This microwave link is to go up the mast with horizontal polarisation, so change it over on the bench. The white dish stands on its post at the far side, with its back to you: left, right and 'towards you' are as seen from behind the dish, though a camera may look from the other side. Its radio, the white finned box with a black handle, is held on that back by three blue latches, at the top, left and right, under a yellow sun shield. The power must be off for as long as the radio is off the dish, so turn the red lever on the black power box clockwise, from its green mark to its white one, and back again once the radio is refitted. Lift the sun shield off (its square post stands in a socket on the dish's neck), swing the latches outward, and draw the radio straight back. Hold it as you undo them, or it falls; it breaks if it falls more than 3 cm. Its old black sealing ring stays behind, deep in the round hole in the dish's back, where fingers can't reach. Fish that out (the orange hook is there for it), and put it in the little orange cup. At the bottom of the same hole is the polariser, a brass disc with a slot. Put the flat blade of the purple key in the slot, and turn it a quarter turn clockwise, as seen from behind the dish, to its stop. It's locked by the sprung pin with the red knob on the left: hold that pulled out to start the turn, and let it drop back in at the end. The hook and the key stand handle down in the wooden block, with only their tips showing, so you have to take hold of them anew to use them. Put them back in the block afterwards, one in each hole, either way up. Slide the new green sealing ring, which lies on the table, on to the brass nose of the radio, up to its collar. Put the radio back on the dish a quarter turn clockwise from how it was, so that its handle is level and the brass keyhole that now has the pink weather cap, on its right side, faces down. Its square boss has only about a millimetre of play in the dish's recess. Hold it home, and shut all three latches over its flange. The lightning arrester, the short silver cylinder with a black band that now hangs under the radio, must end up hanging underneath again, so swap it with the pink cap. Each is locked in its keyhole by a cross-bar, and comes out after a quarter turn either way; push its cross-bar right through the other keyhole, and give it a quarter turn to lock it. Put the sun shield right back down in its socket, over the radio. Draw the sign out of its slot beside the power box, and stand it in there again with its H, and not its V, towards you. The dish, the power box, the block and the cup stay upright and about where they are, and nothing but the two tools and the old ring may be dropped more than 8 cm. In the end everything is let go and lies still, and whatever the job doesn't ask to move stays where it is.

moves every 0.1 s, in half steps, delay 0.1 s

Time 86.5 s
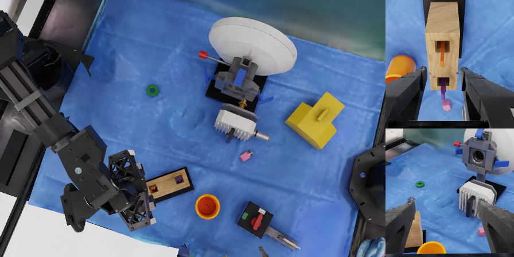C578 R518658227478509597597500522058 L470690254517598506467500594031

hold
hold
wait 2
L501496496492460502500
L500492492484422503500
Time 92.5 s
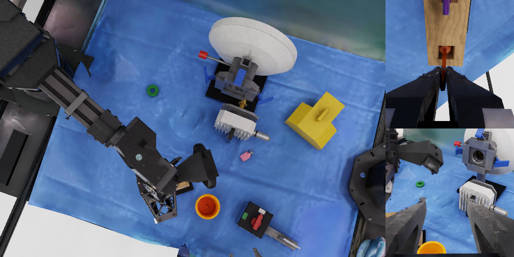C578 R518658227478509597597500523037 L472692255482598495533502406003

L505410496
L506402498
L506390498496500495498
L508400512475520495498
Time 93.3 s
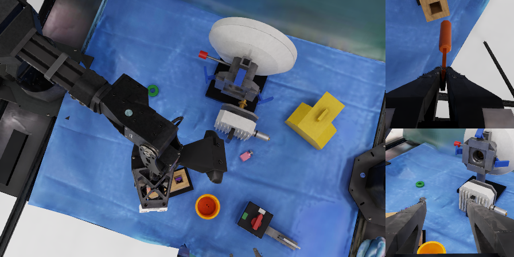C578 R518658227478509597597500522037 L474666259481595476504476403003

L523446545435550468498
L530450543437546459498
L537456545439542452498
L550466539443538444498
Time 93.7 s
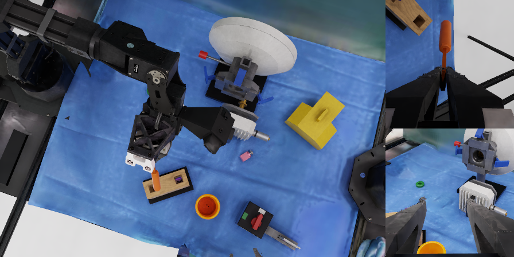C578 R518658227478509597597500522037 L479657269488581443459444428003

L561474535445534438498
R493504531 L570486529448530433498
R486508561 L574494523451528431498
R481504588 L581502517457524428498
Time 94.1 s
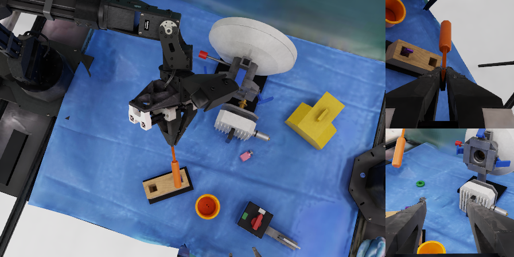C578 R517659228476508597597499524037 L488655274501565424425450456003

R479498601 L582512514460520426498
R481498600 L583514516465512423498
R480498598 L583512516469506420498
R489496564 L557508514478500450498
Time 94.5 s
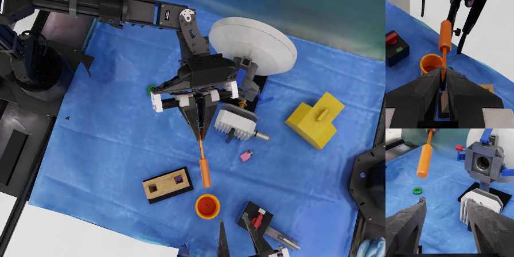C578 R514661243477509597597499523037 L501657276515543411403488478003

R496494535 L530502509486496483498
R502492512 L514498506493496498498
R502492508 L510498505
R503492503 L508498504
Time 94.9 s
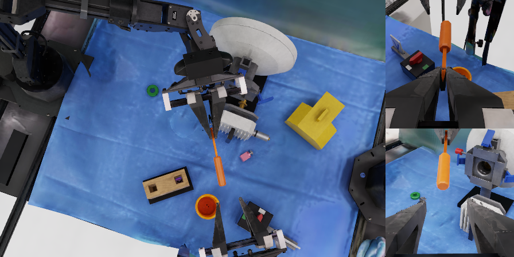C578 R512661249477509597597499523037 L505658277521536409402501478003

R501492504 L508498504
R503494503 L506498505
R503496503 L506498505
R501498504 L503500501
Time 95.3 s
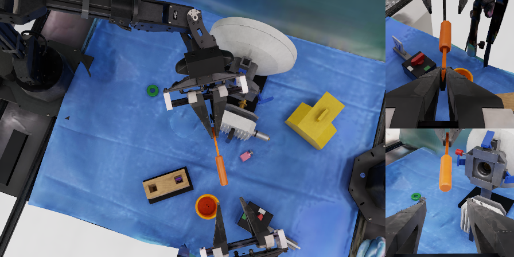C578 R513661249477509597597500523037 L506658278522534409403501477003

L501500502
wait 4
R494502523
R490502541
R490502541500504500500
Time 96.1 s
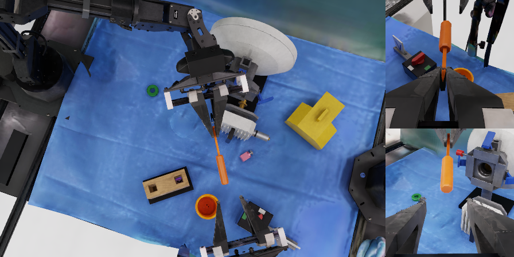C578 R512661252477509597597500523037 L506658278522534409403500477003

R491502538
R491502530
R491502526
R495500525
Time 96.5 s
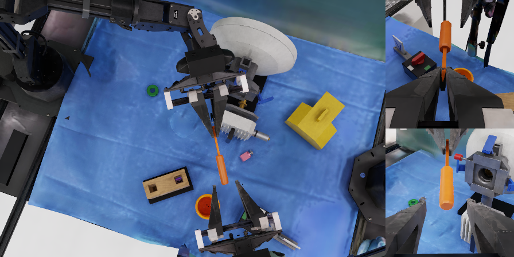C578 R510661258478509597598500522037 L506658278522534409403500477003

R496500520
R497502518
R495500516
R497502518
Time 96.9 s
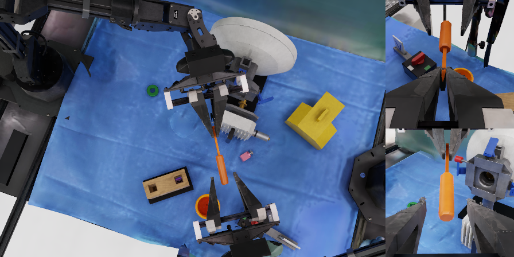C578 R510661261478509597598500522037 L506658278522534409403500477003

R497500516
R499500509
R499500504
hold
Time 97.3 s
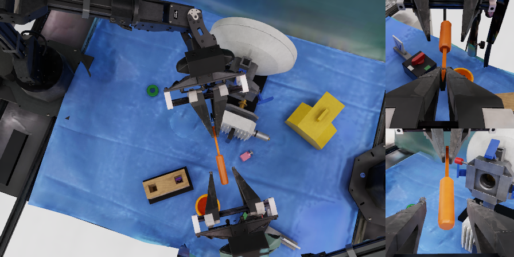C578 R509661263479509597598500522037 L506658278522534409403500477003

hold
hold
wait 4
R500500500500500500464
R498500501502502499464
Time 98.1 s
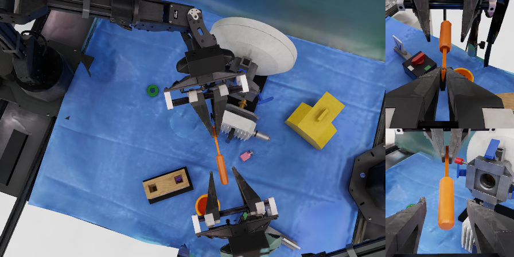C578 R509661263478509597598500522022 L506658278522534409403501477003

R500500500502500499478
R500500500500500500488
R500502500500500500488
R500500500500502500488
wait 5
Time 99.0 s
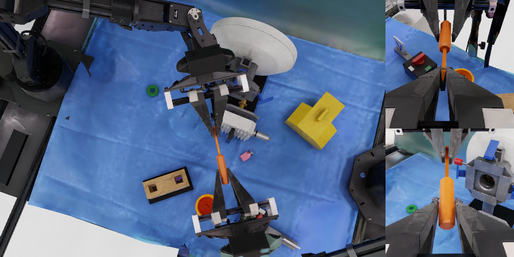C578 R510661263479509597598500521013 L506658278522534409403501477003

hold
hold
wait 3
L500500500500500500528
L499500498500500500528
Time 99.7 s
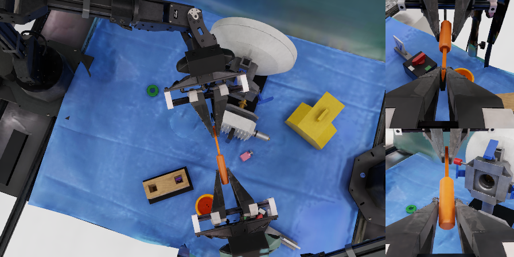C578 R510661263479509597598500521013 L506658278522534409403501477011

L499500498500500500519
hold
L490482528
L481466560
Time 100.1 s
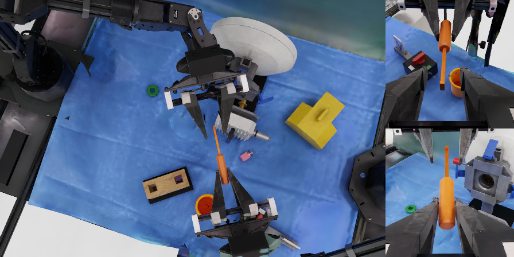C578 R510661263480509598598500521013 L506657278521534409402501478030

L444480562525508494500
L410502549551516490500
R501530531489518499490 L384526526567526487500
R503562564479538498490 L373538516571530486500
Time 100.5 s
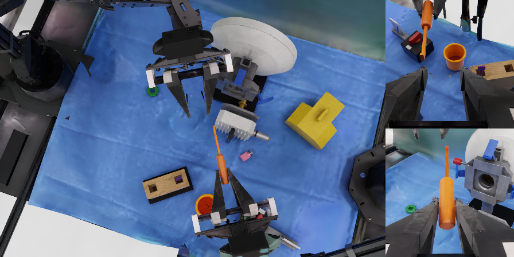C578 R509663264481510598598500519013 L493655288517555418402512487030

R507578590471554501490 L374546514573534486500
R509582598469560501490 L377548515573536486500
R510582591470560503490 L380550512570544482500
R510582587468558506490 L382552510570550482500
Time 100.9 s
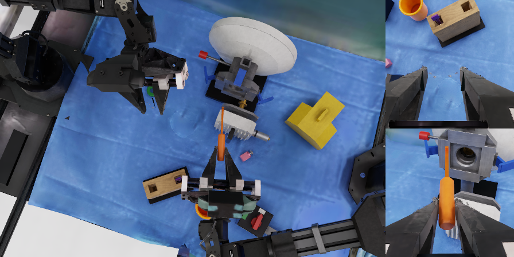C578 R511677279514528595599500485013 L471660290510584446404523518030

R514558573482540503490 L391556498567560481500
R518532566496522501490 L400558489564568482500
R517516549506508500490 L414558474561574481500
R517510541510502499490 L427560466559578482500
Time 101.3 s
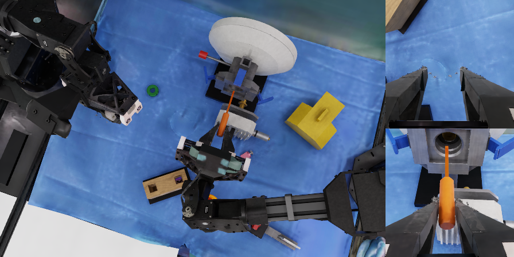C578 R513685291531534589594501467013 L452668287507597478425520563030

R514506525508500498490 L436560461558582478500
R509500514 L441560460557582476500
R506498506 L463544476539552484500
R505496503 L487526492521522493500
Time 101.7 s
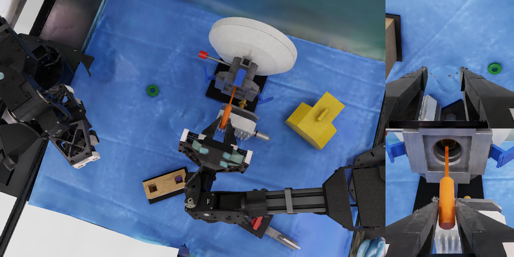C578 R514686294531531590595501467013 L441675279516599501466504594030

R505498503 L504516507510502497500
R504498501 L504516505508500500500
R503496503 L504516505506500500500
R503496501 L501514504506498500500
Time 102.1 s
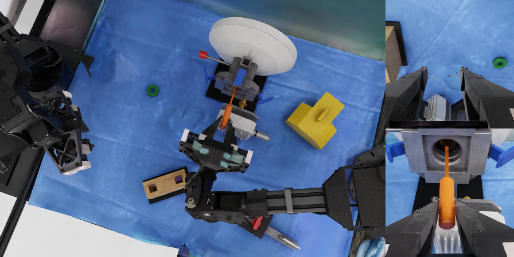C578 R515686294531531590595500467013 L441676280517598504467502594030

R503496501 L501512504
R501494502 L501506502
R501494502
R501496502
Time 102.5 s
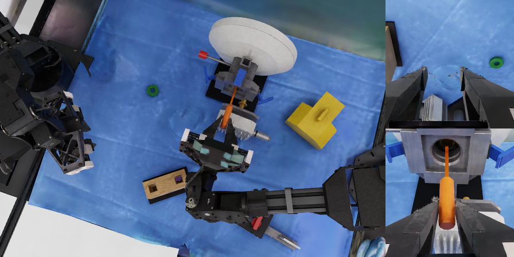C578 R515686295531531590595500467013 L441677280517598506466501594030

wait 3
R502498506
R504498511
R506498519
R509500522
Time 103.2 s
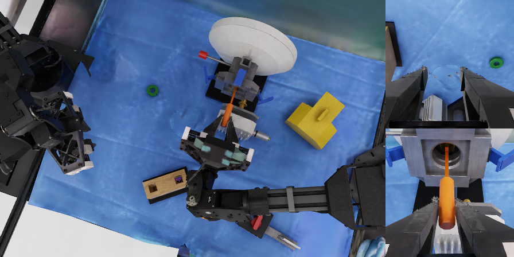C578 R515686296531531590594501467013 L441677280517598506466500594030

R510502526
R510502524
R507496517
R502492508
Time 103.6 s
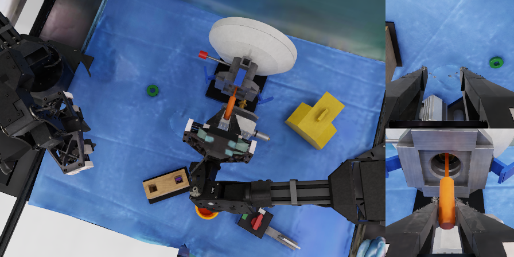C578 R517685300531531590594501467013 L441677280517598506466500594030

R501488502
R499488498
R499490498
R499494498
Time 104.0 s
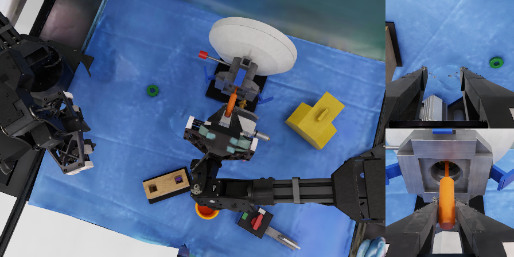C578 R517684301531531590594501467013 L441677280517598506466500594030

R495498489
R492498481
R487500473
R486502469
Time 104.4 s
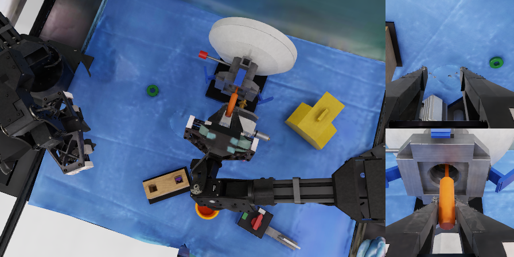C578 R517683300532531590594502466013 L441677280517598506466500594030

R482504464
R483508459
R479512454499494496490
R476512444499492496490
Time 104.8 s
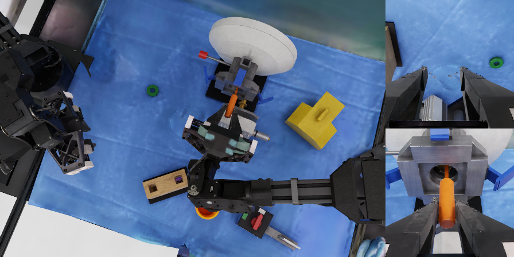C578 R516682298533531589593503464013 L441677280517598506466500594030

R476512444499494496490
R481512460
R484512469
R489514478
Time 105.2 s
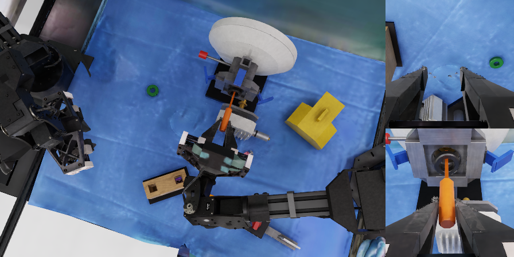C578 R513681291532531590594503466013 L441677280517598506466500594030

R489514478
R488514474
R487512473
R487512471
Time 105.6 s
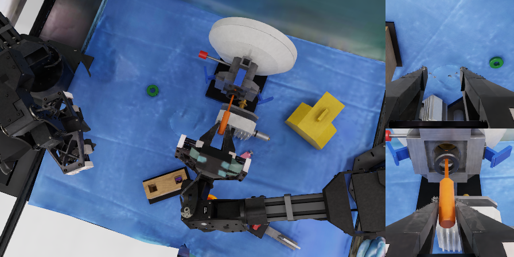C578 R513681289532531589594503466013 L441677280517598506466500594030

R488514474
R492514480
R493514485
R495514489
